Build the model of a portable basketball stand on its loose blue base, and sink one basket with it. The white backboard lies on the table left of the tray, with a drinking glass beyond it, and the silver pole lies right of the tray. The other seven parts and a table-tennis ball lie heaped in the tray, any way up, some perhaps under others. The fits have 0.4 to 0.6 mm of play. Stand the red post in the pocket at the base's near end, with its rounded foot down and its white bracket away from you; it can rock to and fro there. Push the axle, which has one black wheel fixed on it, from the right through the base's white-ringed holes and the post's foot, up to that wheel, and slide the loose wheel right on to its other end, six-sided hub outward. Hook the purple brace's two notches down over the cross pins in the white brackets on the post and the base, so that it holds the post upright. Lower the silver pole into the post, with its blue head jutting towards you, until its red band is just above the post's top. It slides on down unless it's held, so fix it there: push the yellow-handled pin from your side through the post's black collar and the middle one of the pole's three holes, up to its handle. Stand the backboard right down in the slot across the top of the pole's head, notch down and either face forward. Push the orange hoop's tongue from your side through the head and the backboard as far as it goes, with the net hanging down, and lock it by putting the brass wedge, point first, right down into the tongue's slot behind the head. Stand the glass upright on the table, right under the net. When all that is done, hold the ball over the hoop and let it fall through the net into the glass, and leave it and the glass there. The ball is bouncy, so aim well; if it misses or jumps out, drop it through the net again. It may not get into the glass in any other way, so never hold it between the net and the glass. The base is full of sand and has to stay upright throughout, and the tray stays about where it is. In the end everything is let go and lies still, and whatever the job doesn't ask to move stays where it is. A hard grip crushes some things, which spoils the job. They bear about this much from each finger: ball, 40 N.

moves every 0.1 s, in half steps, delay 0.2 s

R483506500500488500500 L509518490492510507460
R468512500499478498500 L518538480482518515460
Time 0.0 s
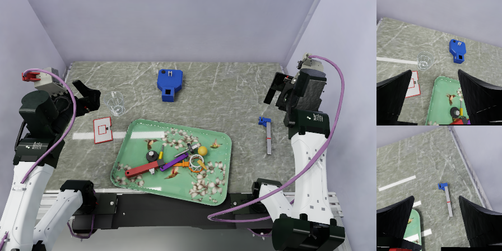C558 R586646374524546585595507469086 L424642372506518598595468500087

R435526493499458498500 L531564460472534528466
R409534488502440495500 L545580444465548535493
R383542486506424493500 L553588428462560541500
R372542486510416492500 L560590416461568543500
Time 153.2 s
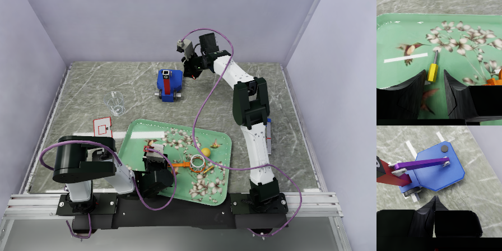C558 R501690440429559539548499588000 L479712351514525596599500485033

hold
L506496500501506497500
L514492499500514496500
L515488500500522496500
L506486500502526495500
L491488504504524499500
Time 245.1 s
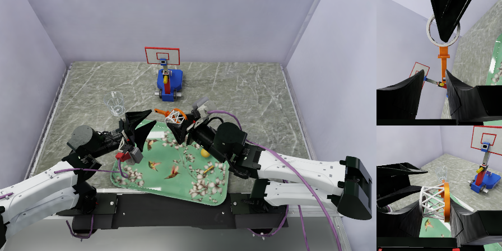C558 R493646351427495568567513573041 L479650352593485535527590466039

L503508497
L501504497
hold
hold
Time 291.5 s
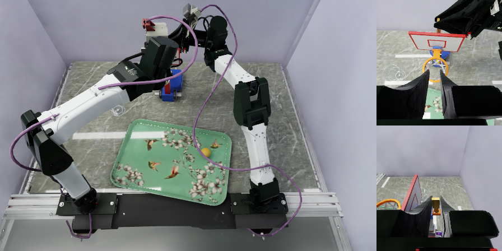C558 R481638431401487505505497600014 L482634398498535594600500502019

R500496500
R500496500
R500496500
R499496498
R500496500
R502496499
R502496499
R502502499500500500509
R502508499
R503512501
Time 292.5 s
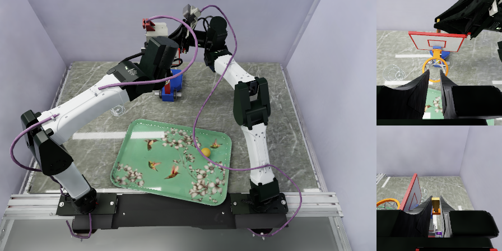C558 R481638431401487505505497600014 L482634398498535594600500502019

R500516500
R500520500
R501522502
R501522502
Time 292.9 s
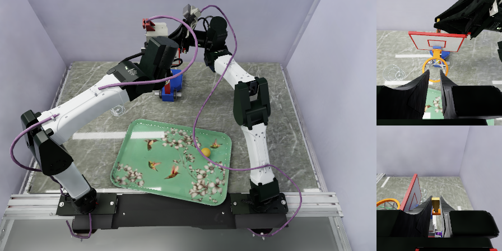C558 R481638431401487504505496600014 L482634398498535594600500502019

R501520502
R500518500
R500518500
R500518500
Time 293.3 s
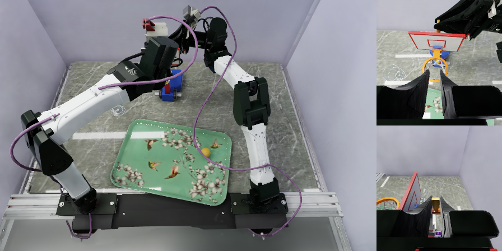C558 R481639431401486504505496600014 L482634398498535594600500502019

R501516502
R500512500
R500508500
R502504499
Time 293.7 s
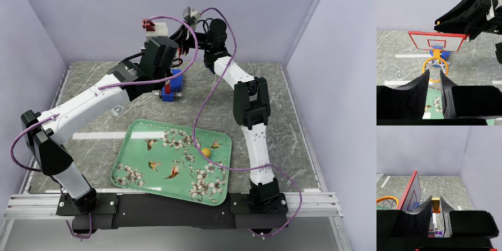C558 R481641431401487505505497600014 L482634398498535594600500502019

hold
hold
hold
R500498500501500502515
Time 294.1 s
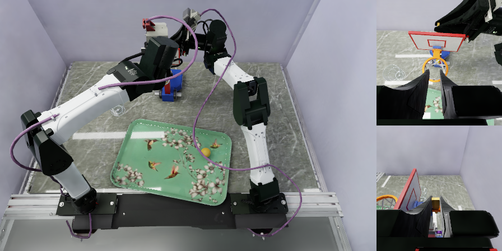C558 R481641431401487505505497600014 L482634398498535594600500502019

R500498500501500502515
R500500500500500500512
hold
R501504502
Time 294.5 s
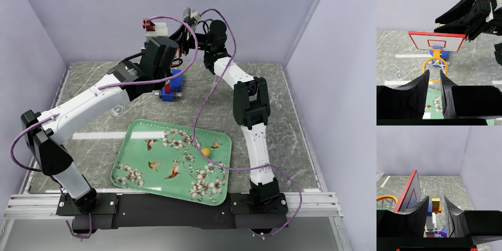C558 R481641431401486504505496600028 L482634398498535594600500502019

R500504500
R507504497
R513502495500498500500
R532500494
R548488492505496502500
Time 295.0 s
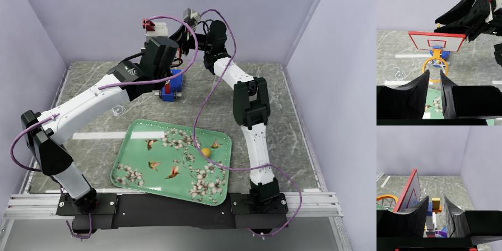C558 R481643431401487504505498600028 L482634398498535594600500502019

R562492493504498500500
R568496493
R557496491500498496500
R543494489499498496500
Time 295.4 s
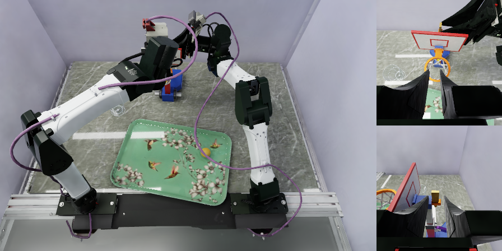C558 R487644432401485505506497600028 L482634398498535594600500502019

R523476487
R509462484507498502500
R504456483510498503500
R504454483512498502500
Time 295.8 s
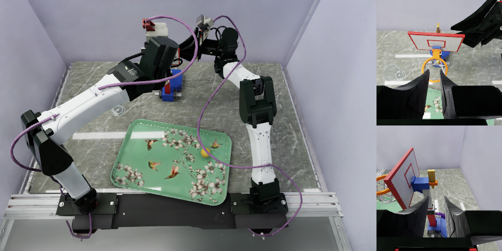C558 R493649432401488506506502600028 L482634398498535594600500502019

R504456483512498502500
R505456485510498503500
R503458486510498503500
R504460488509500501500
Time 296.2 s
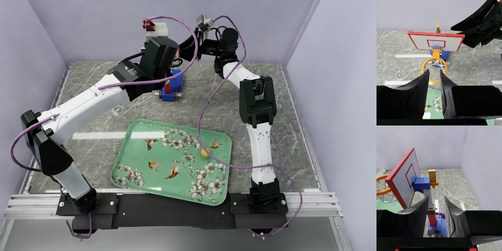C558 R493648432401488505505501600028 L482634398498535594600500502019

R503470492507500502500
R501486497
R501504504
R498516507
